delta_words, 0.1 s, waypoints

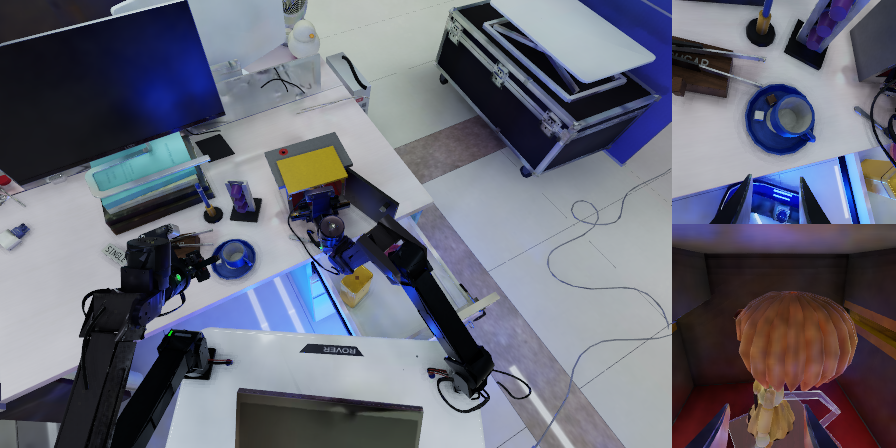R -48 815 580, -28 -2 96, 96 1 28, 42. L -281 691 294, 6 77 64, 92 -29 27, 28. Camera 873, 2 87 50, 100 -2 0

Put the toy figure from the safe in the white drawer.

R left 3 down 3 away 9 tipaway 0 close 39 L right 1 near 1 tipaway 0 open 1
